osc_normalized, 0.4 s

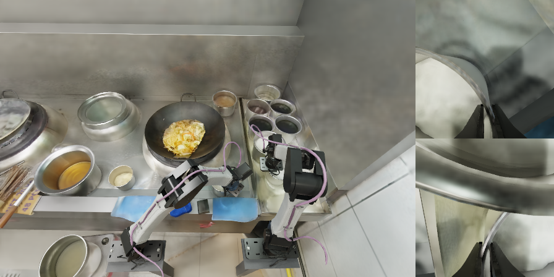R 357 -335 83, 22 -12 -97, -9 -99 10, 6. L 288 -146 19, 28 -14 -95, -65 -76 -8, 6. Camera -128 -9 917, 64 -2 -77, -2 -100 1

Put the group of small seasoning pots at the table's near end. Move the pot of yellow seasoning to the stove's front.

[0.006, 0.012, -0.006, 0.025, -0.002, 0.008, 0.15, 0.001, -0.003, 0.002, -0.003, -0.006, -0.010, 0.16]
